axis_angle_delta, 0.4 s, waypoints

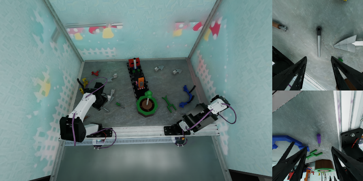R 108 -443 81, 9 23 -97, -93 36 0, 61. L 195 286 83, 4 7 -100, 84 -55 0, 60. Camera -148 6 953, 48 0 -88, -2 -100 -1

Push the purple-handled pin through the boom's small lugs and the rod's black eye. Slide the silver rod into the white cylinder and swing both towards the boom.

right position: 0.1 0.3 -1.9; rotation: -0.05 0.06 1.00 1.0; gripper: 5.2
left position: 0.2 0.1 -2.1; rotation: 0.09 -0.32 -0.94 0.4; gripper: 5.0
